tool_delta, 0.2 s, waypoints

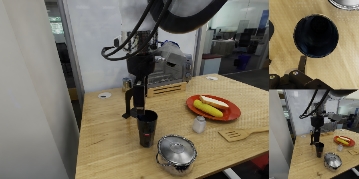R 19 217 355, 4 100 8, -15 9 -99, 88. Camera 414, -1 42 91, 100 3 0

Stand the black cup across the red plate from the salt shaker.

R511498506502497503500
